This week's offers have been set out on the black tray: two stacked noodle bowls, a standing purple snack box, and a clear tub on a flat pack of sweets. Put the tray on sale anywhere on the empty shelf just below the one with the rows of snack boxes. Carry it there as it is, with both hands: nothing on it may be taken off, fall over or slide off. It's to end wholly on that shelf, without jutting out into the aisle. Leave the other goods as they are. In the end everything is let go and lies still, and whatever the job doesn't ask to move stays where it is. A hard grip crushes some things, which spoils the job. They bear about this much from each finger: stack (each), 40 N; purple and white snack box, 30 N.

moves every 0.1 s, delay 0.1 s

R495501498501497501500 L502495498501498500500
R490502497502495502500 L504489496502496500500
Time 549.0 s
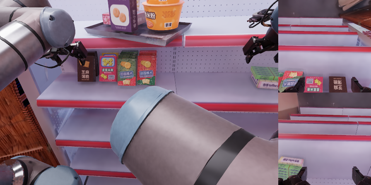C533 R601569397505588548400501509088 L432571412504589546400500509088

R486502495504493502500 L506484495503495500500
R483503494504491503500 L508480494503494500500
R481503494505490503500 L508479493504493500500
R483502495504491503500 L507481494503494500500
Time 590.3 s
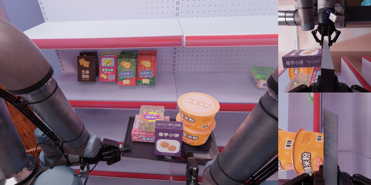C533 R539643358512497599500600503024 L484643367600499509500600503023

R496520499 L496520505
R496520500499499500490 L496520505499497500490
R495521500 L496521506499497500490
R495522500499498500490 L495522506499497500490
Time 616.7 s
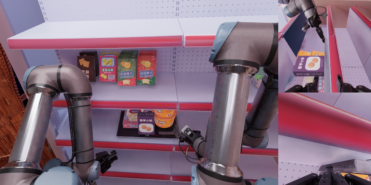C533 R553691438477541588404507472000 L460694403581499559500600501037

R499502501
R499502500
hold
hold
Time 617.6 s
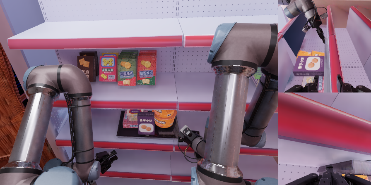C533 R552692439477541588404505472000 L460694403581499559500600501037

R488502503
R487502502
R500500500
R500500500
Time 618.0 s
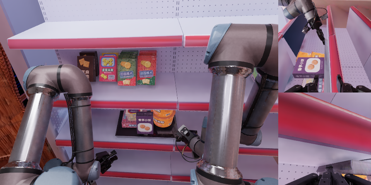C533 R549692440477541588404505472000 L460694403581499559500600501037

hold
hold
hold
hold
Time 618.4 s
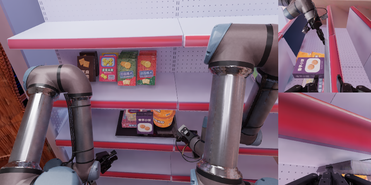C533 R549692440477541588404505472000 L460694403581499559500600501037

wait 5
R501496499501501501500
R502492499
R502492499
R498492501
R494495502
R490497503
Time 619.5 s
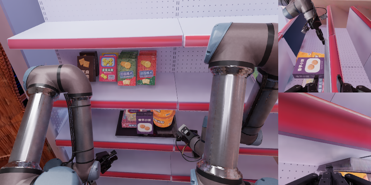C533 R549691439477540588404504473000 L460694403581499559500600501037

R488498503
R487498504
R487498504
R487498504
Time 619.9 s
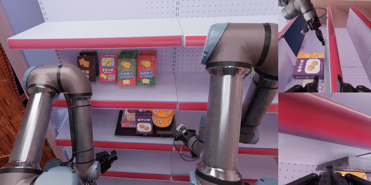C533 R547691440477540589404504473000 L460694403581499559500600501037

R490498503
R491498503
R492499503
R492499503
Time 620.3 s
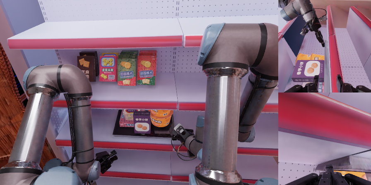C533 R544691441477540589404504473000 L460694403581499559500600501037

R492499503
R493499502
R493499502
R494500501
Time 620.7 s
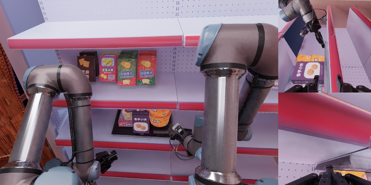C533 R542691441477540589404504473000 L460694403581499559500600501037

R495500501
R495500501
R496500501
R496500501
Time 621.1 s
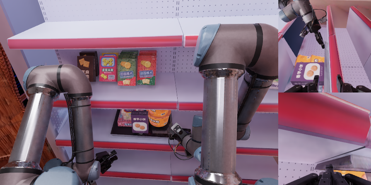C533 R541691442477540589404504473000 L460694403581499559500600501037

R496500501
R496500501
R496500501
R496500501
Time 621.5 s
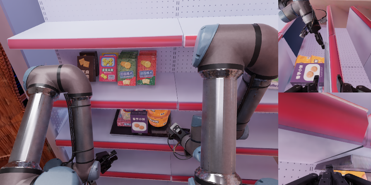C533 R540691442477540589404504473000 L460694403581499559500600501037

R496500501
R496500501
R496500501
R496500501
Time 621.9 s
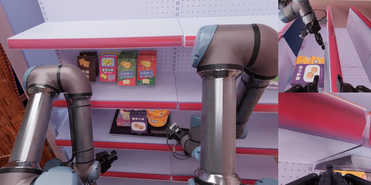C533 R539691442477540589404504473000 L460694403581499559500600501037

R497500501
R498500501
R498500500
R499499500
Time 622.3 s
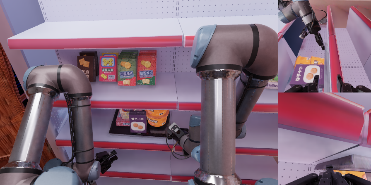C533 R538691442477540589404504473000 L460694403581499559500600501037

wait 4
R503497496
R507495491
R510494487
R513492484
R513492483
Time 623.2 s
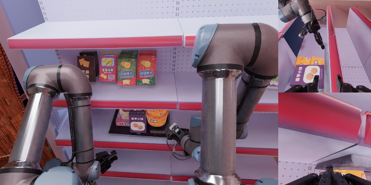C533 R539690441477540589404504473000 L460694403581499559500600501037

R511493486
R509493484500500500517
R508492483500500500517
R507492481500500500517
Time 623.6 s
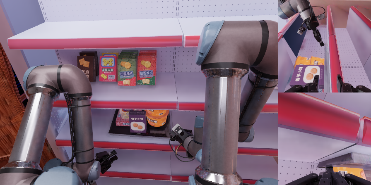C533 R542688437477540589404504473000 L460694403581499559500600501037

R506491480500500500517
R506491479
R506491479
R505491480
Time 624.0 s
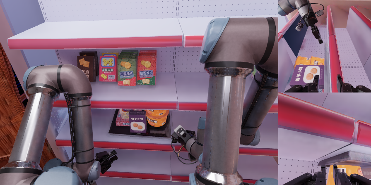C533 R543686432477540588404504473017 L460694403581499559500600501037

R505492482
R504493483500500500519
R504493484500500500519
R503494486500500500519
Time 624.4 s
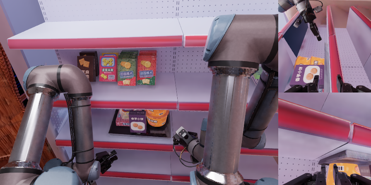C533 R544684427477540588404504473017 L460694403581499559500600501037

R503494487500500500519
R503495488500501500506
R502496489
R502496490
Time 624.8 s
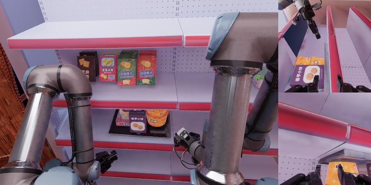C533 R545682424477540588404504473036 L460694403581499559500600501037

R502496491
R502497492
R502497493
R502497494
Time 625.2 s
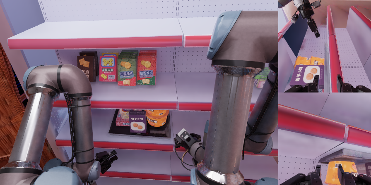C533 R545681422477541589404504473036 L460694403581499559500600501037

R501498494
R501498495
R501498495
R501498496
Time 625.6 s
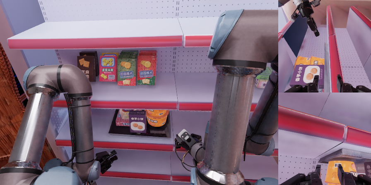C533 R545681420477541589404504474036 L460694403581499559500600501037

R501498496
R501498496
R501499496
R502499496
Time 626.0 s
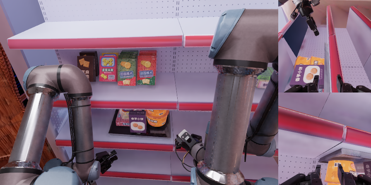C533 R545680419477540589404504474036 L460694403581499559500600501037

R502499496
R502498497
R501498497
R501498497
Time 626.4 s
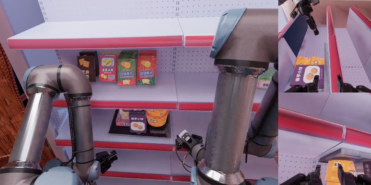C533 R546680418477540589404504474036 L460694403581499559500600501037

R501499497
R501500498
hold
hold
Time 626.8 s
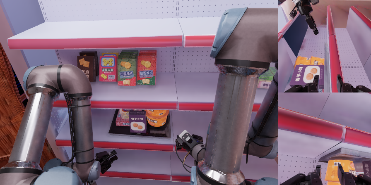C533 R546680418477540589404504474036 L460694403581499559500600501037

hold
hold
hold
hold
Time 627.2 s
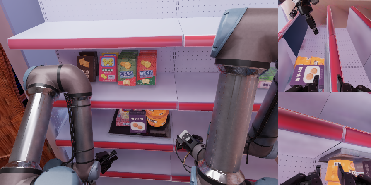C533 R546680418477540589404504474036 L460694403581499559500600501037

hold
hold
hold
hold
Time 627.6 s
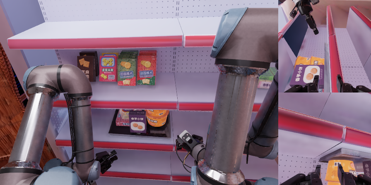C533 R546680418477540589404504474036 L460694403581499559500600501037

hold
hold
hold
hold
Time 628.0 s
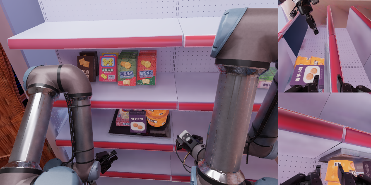C533 R546680418477540589404504474036 L460694403581499559500600501037

done
